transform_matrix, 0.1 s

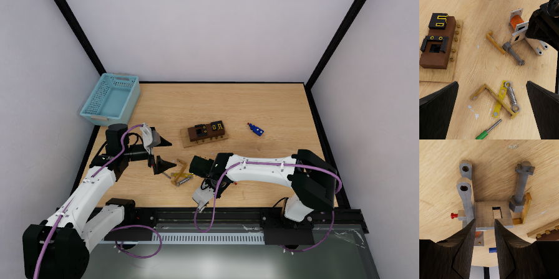R 148 -60 64, 10 1 -99, 67 74 8, 24. L 211 140 174, 27 -92 -27, -96 -29 3, 89. Camera -119 -3 849, 50 0 -86, 0 -100 0
right matrix: -0.735 0.670 0.100 0.148 0.675 0.738 0.012 -0.060 -0.066 0.076 -0.995 0.064; gripper: 0.024
left matrix: 0.108 -0.957 0.270 0.211 -0.255 -0.289 -0.923 0.140 0.961 0.031 -0.275 0.174; gripper: 0.089

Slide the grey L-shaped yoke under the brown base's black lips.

right matrix: -0.735 0.677 0.040 0.138 0.675 0.736 -0.050 -0.077 -0.064 -0.010 -0.998 0.051; gripper: 0.023
left matrix: 0.108 -0.956 0.271 0.211 -0.256 -0.290 -0.922 0.140 0.961 0.030 -0.276 0.174
